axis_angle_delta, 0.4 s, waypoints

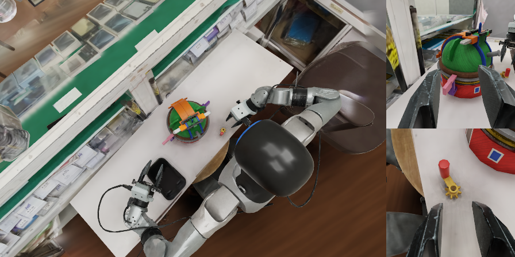R 161 -111 46, 10 70 -71, 99 -14 0, 27. L 213 201 157, 45 -89 6, -89 -45 0, 33. Camera 82 155 919, 18 -16 -97, -67 -74 0

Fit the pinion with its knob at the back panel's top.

right position: -0.1 2.6 -2.7; rotation: -0.44 0.89 0.05 0.9; gripper: 2.7
left gripper: 3.2
